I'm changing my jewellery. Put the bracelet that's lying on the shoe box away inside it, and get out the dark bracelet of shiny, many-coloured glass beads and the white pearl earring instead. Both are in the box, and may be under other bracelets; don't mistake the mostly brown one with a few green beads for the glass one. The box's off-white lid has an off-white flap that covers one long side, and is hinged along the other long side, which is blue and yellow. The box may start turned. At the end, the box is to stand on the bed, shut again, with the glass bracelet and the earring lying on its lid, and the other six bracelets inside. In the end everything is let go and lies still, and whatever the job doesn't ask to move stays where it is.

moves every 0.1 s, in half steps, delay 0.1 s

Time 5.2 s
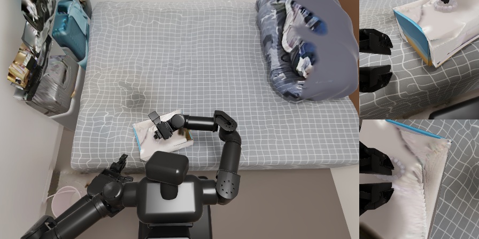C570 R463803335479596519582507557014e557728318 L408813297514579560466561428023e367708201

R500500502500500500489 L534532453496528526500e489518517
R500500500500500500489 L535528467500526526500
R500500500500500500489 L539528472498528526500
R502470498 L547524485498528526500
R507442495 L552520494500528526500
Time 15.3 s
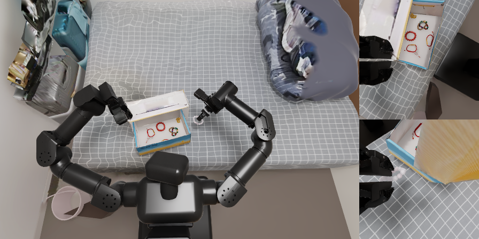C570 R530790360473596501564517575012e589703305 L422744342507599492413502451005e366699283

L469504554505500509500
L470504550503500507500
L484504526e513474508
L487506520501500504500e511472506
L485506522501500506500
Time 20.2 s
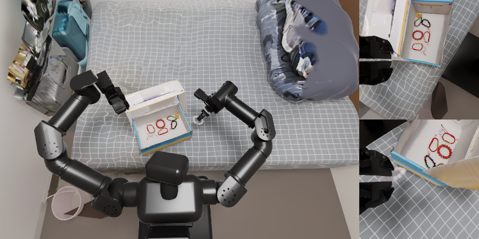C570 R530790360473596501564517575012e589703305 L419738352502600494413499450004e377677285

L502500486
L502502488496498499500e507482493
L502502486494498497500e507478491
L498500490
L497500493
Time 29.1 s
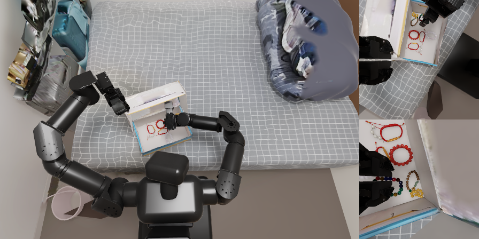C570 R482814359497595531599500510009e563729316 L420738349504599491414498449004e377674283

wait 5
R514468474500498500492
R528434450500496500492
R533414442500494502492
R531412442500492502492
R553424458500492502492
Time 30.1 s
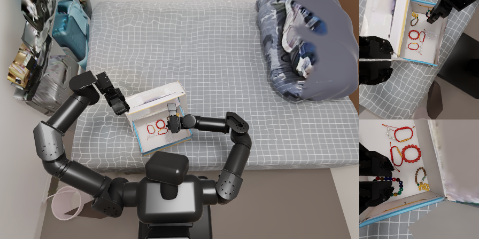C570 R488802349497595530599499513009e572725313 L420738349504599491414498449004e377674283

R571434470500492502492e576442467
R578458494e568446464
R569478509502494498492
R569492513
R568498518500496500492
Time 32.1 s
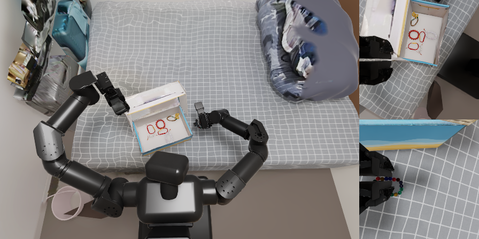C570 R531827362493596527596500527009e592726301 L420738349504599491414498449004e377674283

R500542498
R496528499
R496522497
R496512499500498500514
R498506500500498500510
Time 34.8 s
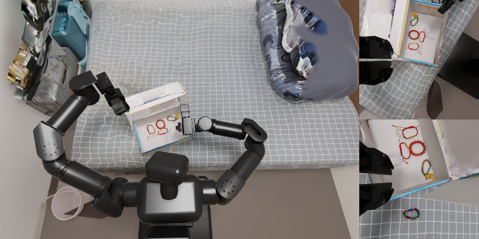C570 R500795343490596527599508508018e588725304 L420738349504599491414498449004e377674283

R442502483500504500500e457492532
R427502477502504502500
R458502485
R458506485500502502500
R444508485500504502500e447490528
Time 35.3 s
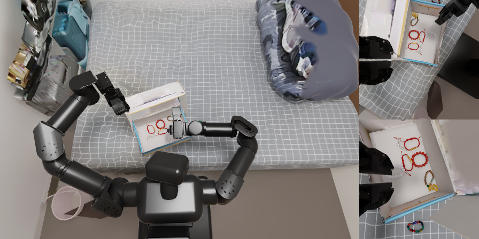C570 R487796339490595528599509505018e578726310 L420738349504599491414498449004e377674283

R427512477498504502500e432486534
R461506492
R462514496500504500500
R449524500502506502500
R433534490500504502500e430502520
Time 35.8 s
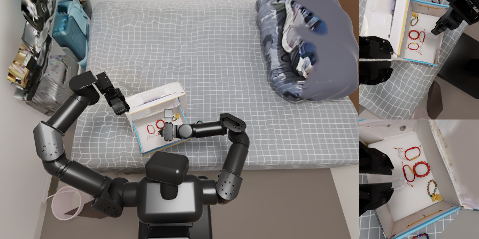C570 R474799337489595528599511501018e566726316 L420738349504599491414498449004e377674283

R462524494e453484515
R467524505502504500500
R458538512502506502500
R449548502500504502500
R471534504
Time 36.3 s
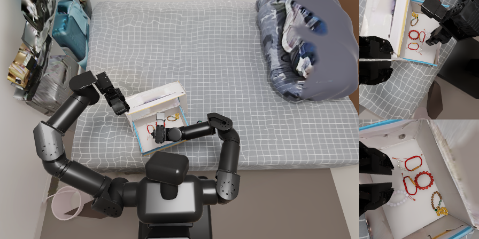C570 R461807336489595528599513498018e553728318 L420738349504599491414498449004e377674283

R475526504500504500500
R475526506e469502501
R475526502500502502500e469502501
R483520505
R485514506
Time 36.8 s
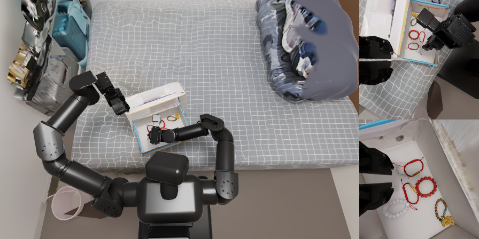C570 R455814337489595528599513495018e545731318 L420738349504599491414498449004e377674283

R486512502500502500500
R490510502
R490510500
R492510501
R490510500
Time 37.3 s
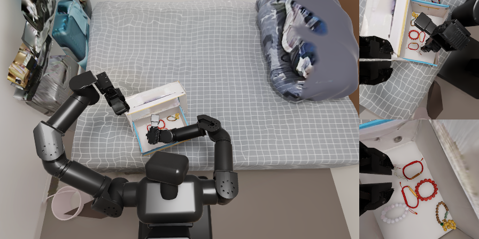C570 R452817337489595528599513494018e542732318 L420738349504599491414498449004e377674283

R492508501500502502500
R494504501
hold
hold
hold
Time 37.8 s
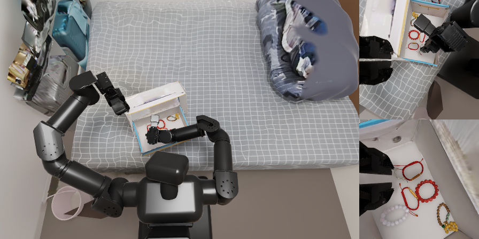C570 R451818338489595528599514493018e540734317 L420738349504599491414498449004e377674283

hold
R493518505500510500500
R492538511500520500500
R494550511500524498500
R496552512500524498500
R498542510498514500500e483540481
R501536508e494534485
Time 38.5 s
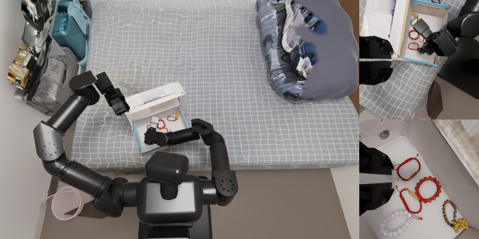C570 R449827340493595530596514477018e534740315 L420738349504599491414498449004e377674283

R503526509
R501518506
R500508502500500498483
R502504500500500498483
R502500500500500500488
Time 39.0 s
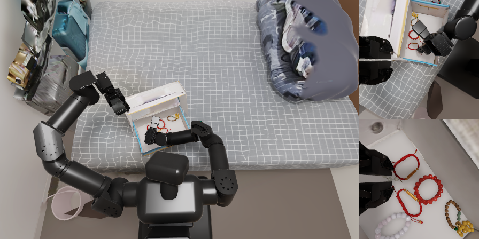C570 R449832342494595530596514476011e533744313 L420738349504599491414498449004e377674283

R502500500500500500492
R502500500500500500492
R502500500500500500492
R503458494
R504416488
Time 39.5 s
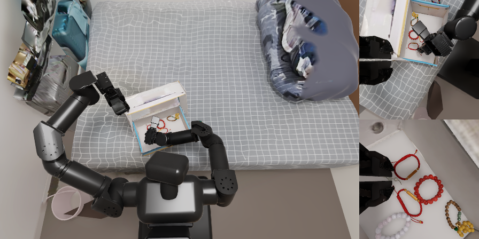C570 R449831341494595529596513476009e534743313 L420738349504599491414498449004e377674283

R498390490e522466517
R498390486e518464515
R497434491
R496474499
hold
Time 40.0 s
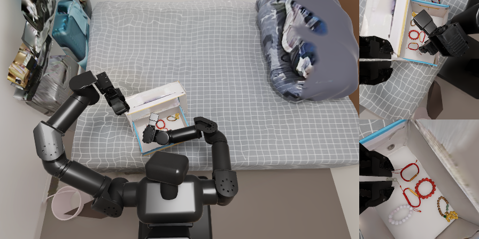C570 R449811339493595530596514476009e538736316 L420738349504599491414498449004e377674283

hold
hold
hold
hold
hold
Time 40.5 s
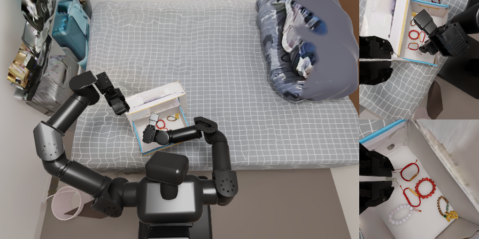C570 R449811338493595530596514476009e539736317 L420738349504599491414498449004e377674283

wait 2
R530466490500494498492
R561432483501486496492
R575414485500482498492
R577416485500482498492e588424509
R573440497500484498492e581426502
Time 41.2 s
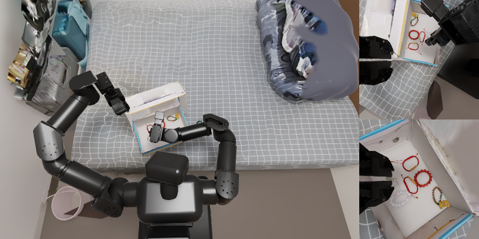C570 R463799335494596528598511484009e551729318 L420738349504599491414498449004e377674283

R566460508504486499492
R568476508502488498492
R540486504500492500492
R541490510500494500492e538454490
R552492514500490500492e549450483
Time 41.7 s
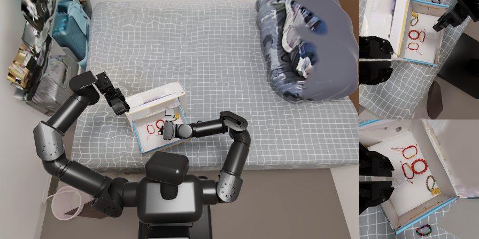C570 R478791336493596528599510494009e568718316 L420738349504599491414498449004e377674283

R575492526503490496492
R547498513500494498492
R543498513500494498492
R554496514498490498492
R572496521498490498492
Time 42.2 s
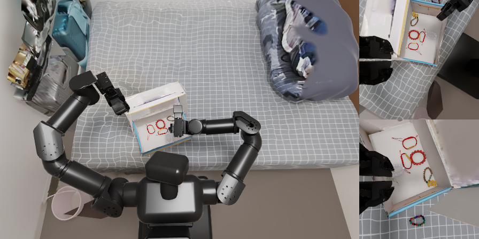C570 R492790340492596527600508501009e580711311 L420738349504599491414498449004e377674283

R546496517500494500492
R546496517500494498492
R556496517500490498492
R571496525500492498492
R546498515
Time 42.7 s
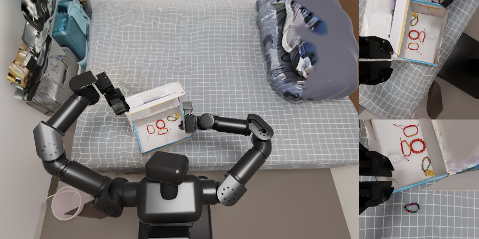C570 R507789344492596526599506509009e591708303 L420738349504599491414498449004e377674283

R547504513500494498492
R557512509500488498492
R573516513500490498492
R545510507500494498492
R535524497500494498492
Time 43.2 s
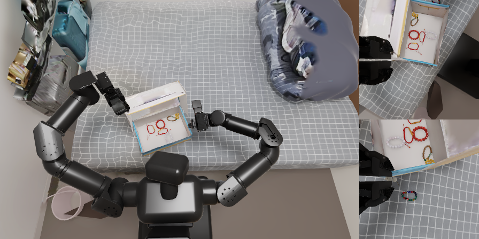C570 R521791347492596525599504516009e598708296 L420738349504599491414498449004e377674283

R536544487500488498492
R548558479496488497492
R529538482496492497492
R521540481498494498492e510524487
R520554477498492498492e513532484
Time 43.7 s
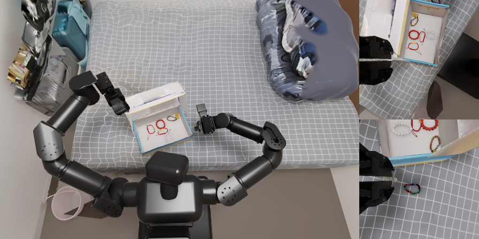C570 R530800345492596525597502524009e602710292 L420738349504599491414498449004e377674283

R524570465496490499492
R512544477498492500492
R516544474496494499492
R518556474498492500492
R526570465496490497492
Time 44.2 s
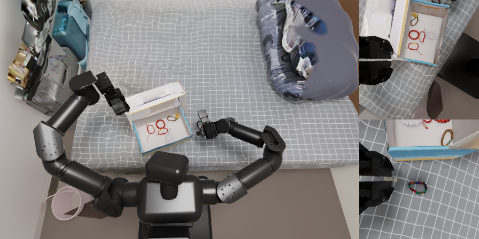C570 R535813340491597524595501531009e604716289 L420738349504599491414498449004e377674283

R514548474498494498492
R510548498498496500492
R509558518
R513568518
R507548509
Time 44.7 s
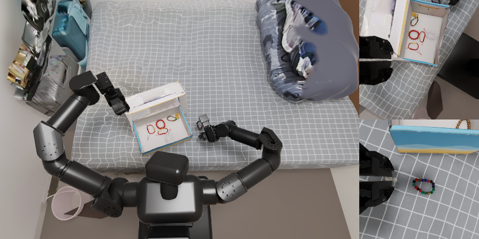C570 R539827339491597524594500535009e604720289 L420738349504599491414498449004e377674283

R503532507
R501530508
R502524512e491522507
R501520508e493520505
R497512504498498500514
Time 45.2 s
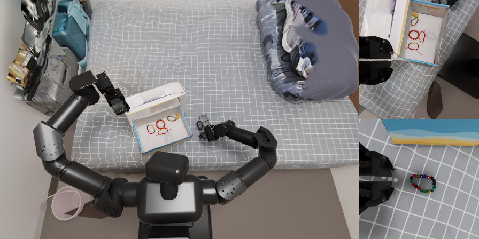C570 R540834342492597523594500535009e602724291 L420738349504599491414498449004e377674283

R496504501500498500510
R498500502500500500508
R498500500
hold
hold
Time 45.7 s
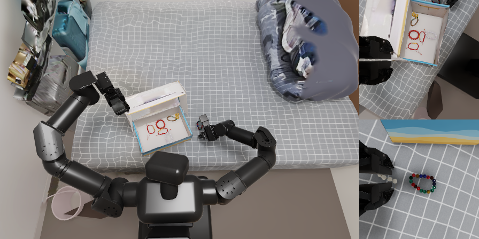C570 R540835343492597523594500535018e601724291 L420738349504599491414498449004e377674283

hold
R501472496
R501442492
R500452502
R497480506
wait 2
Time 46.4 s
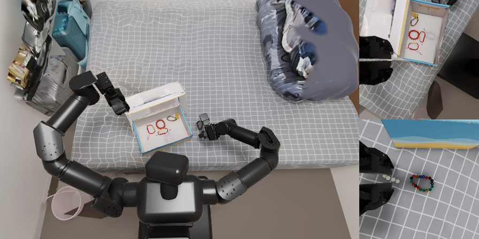C570 R540828342492597523594500535018e603721289 L420738349504599491414498449004e377674283

hold
R488466502500506516500
R475434506497512530500
R467418517501514535500
R459420516500514536500
R457422514499514536505
R459422516499516536505
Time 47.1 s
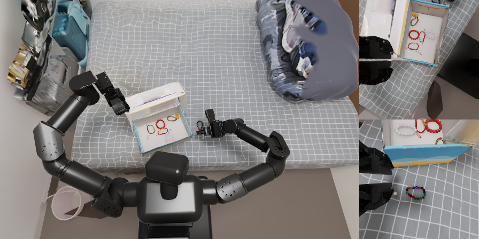C570 R532812343468592522593526525018e609718282 L420738349504599491414498449004e377674283

R457422518500516536505
R459424516501514535500
R455424515499514536500
R455424515499516536500e510506475
R457426516499516534500e510508475
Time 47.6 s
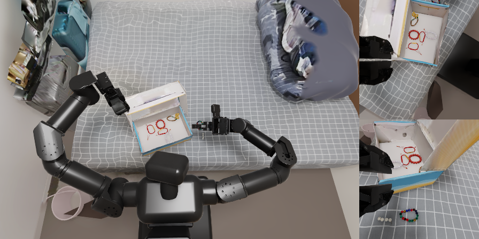C570 R521793346443578527582556512023e612716275 L420738349504599491414498449004e377674283

R455428513499514536500
R453428515499514536505
R455430515499514536505
R453430513499514536506
R453432513499516536500
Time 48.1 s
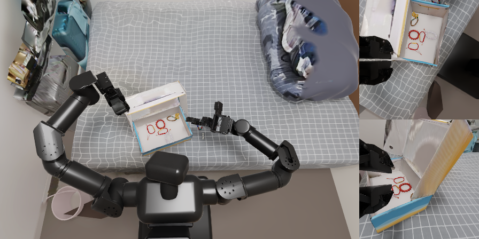C570 R509774350425557534561580501027e614716271 L420738349504599491414498449004e377674283

R450434513499514536500
R450434513497514536500
R447434516497514534500
R443436516499514534500
R441438517499514536505
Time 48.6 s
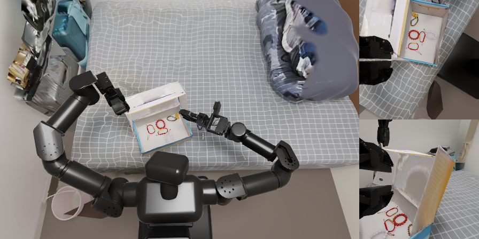C570 R497756355417531545532595493030e613718271 L420738349504599491414498449004e377674283

R441442517497512536505
R452460513498508528505e484534528
R466480509499506518500e487532518
R478490509498506512500
R483490507498504510500
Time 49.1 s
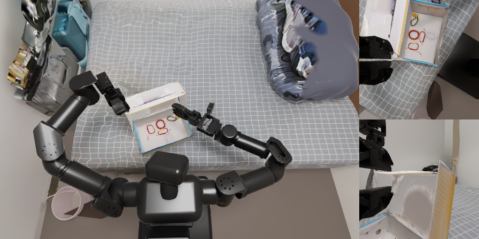C570 R486745359416512553508599489035e610723277 L420738349504599491414498449004e377674283

R485490506501502508500
R487494506501502506500
R489494506499502506500
R489494506
R491494507499502506500e493522505
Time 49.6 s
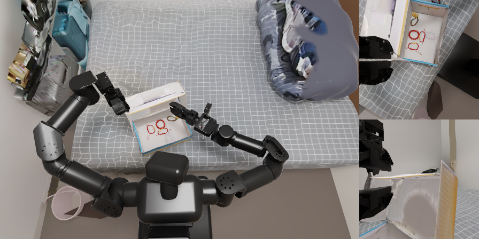C570 R482743361416507554502599489035e608725280 L420738349504599491414498449004e377674283

R491496505501502506500e494524501
R495500503
hold
hold
hold
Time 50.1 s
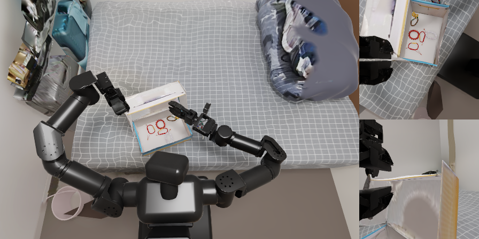C570 R481743361417505555499599489035e607728281 L420738349504599491414498449004e377674283

hold
R486500510498500500500
R477500519
R475496518498500498500
R481496517
R484496514e486522512
R486498512498500500500e487524508
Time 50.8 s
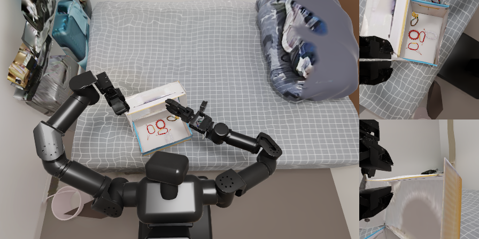C570 R476742365417507555500599488035e604730286 L420738349504599491414498449004e377674283

R491500509
R493500505
R493502505
R491502507
R491502507e489520504
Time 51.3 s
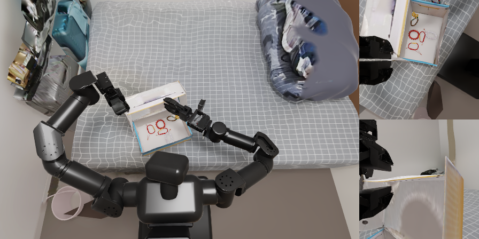C570 R474742367417507555499599487035e601734287 L420738349504599491414498449004e377674283

R493502505e492522501
R498502502498500500495
R500500500498500500495
R500500500500500500492
R500500500500500500492
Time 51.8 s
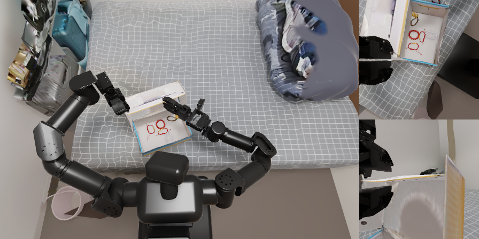C570 R473742368417507555500599486032e600736288 L420738349504599491414498449004e377674283

R500502498500500500492
R500500498500500500492
R500500500500500500492
R500500500500500500492
R500500500500500500492
